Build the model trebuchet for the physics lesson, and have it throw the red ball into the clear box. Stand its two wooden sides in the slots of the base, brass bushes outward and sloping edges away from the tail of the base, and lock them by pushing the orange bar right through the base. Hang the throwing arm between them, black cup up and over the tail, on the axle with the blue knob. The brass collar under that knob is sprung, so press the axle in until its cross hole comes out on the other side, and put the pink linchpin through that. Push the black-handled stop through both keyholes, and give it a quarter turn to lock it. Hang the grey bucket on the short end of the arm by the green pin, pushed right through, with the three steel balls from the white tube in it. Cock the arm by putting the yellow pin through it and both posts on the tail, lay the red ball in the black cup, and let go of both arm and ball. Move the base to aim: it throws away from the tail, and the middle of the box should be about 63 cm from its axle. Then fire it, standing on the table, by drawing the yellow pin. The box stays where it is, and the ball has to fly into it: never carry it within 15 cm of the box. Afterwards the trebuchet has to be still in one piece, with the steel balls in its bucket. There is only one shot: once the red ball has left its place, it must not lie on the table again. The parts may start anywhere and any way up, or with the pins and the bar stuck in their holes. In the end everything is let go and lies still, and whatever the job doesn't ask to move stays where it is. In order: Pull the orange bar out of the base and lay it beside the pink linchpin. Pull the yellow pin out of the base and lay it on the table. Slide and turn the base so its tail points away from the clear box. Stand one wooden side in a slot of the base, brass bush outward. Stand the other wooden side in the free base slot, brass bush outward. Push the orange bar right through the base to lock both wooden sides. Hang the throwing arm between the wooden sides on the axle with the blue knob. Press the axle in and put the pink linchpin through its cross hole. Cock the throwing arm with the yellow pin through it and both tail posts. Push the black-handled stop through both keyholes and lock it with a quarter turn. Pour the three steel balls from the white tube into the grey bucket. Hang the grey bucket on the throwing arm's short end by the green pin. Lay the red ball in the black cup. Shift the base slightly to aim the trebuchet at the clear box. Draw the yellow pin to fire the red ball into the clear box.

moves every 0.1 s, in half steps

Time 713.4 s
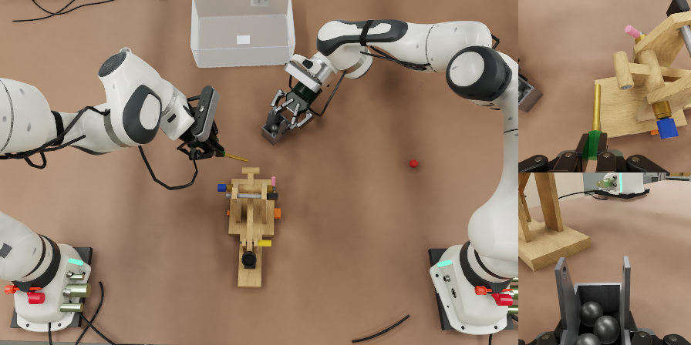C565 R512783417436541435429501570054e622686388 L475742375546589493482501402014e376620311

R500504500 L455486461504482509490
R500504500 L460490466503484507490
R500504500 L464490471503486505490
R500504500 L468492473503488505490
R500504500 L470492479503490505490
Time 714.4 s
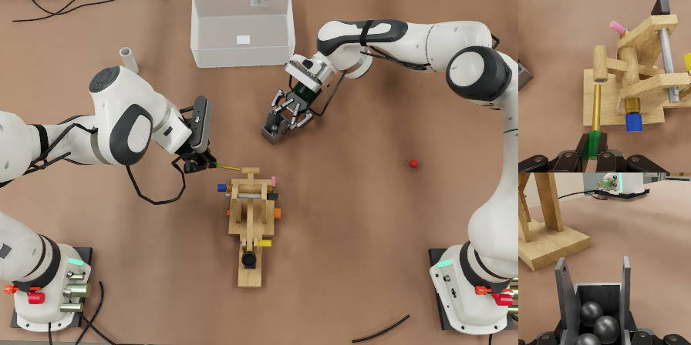C565 R512783417436541435429501570054e622686388 L471739367541591496493499400014e371620300

R500504500 L478496491
R500504500 L480496494
R500504500 L480498494
R500504500 L480498494
R500504500 L482498495
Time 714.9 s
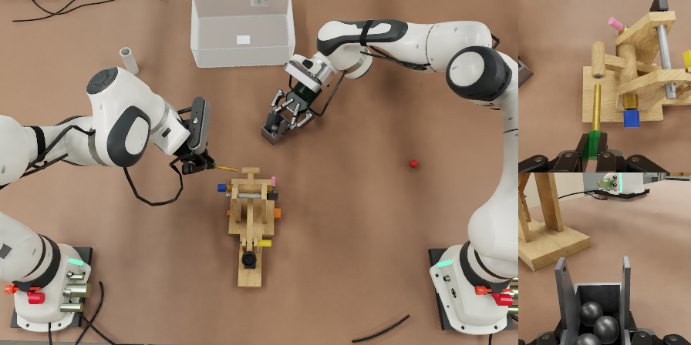C565 R512783417436541435429501570054e622686388 L469739366541591497494499400014e370620298

R500504500 L488496497
R500504500 L493496499
R500504500
R500504500
R500504500
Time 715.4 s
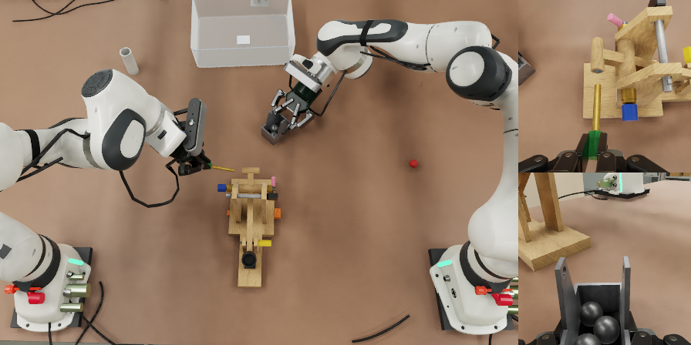C565 R512783417436541435429501570054e622686388 L467739366540592498494500400014e368620295

R500504500 L504502500
R500504500 L504502500
R500504500 L504502500
R500504500 L503502501
R500504500 L503502501
R500504500 L503502501
R500504500 L504502500
R500504500 L504502500
R500498500 L504502500
R500492500 L504500503
R499478494500498500490 L504498503
R496462486500494500490 L504498505
R489444468500486500490 L505496502
